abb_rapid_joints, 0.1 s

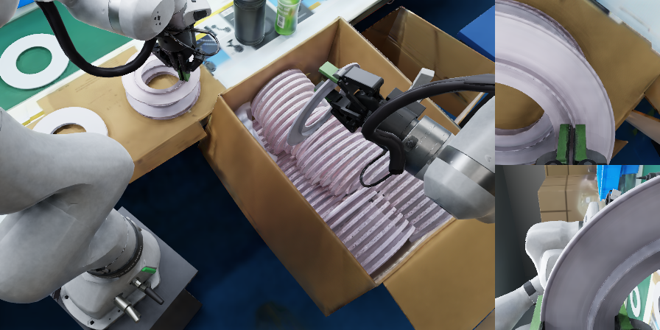R joints 10 7 17 -135 115 110 -55, 447 147 319, 8 100 0, 1 0 -100, 49. L joints -80 -11 107 -145 15 146 -5, 410 491 97, -1 -5 -100, 38 -92 4, 7. Camera 35 -7 863, 33 26 -91, 62 -78 0
T_ROB_R: MoveAbsJ [10.0,7.3,17.0,-134.9,115.0,110.4,-55.3], vmax, fine, tool0;
T_ROB_R: g_MoveTo 49.1;
T_ROB_L: MoveAbsJ [-79.6,-10.9,107.0,-145.1,14.5,145.8,-4.9], vmax, fine, tool0;
T_ROB_L: g_MoveTo 7.1;

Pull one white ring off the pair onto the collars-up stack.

T_ROB_R: g_MoveTo 9.3;
T_ROB_L: MoveAbsJ [-83.1,-11.6,111.8,-146.0,19.3,148.2,-7.8], vmax, fine, tool0;
T_ROB_L: g_MoveTo 0.2;
